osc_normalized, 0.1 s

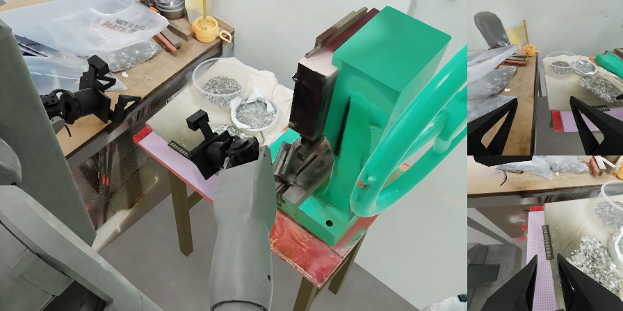R 469 37 58, 3 77 -64, 100 -4 0, 34. L 441 252 130, 93 1 -37, 1 -100 0, 89. Camera -7 -512 1004, 45 41 -80, 69 -73 1

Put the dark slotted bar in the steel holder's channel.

[0.004, 0.020, -0.032, -0.011, 0.007, 0.032, 0.25, 0.000, 0.000, 0.000, 0.000, 0.000, 0.000, -0.98]
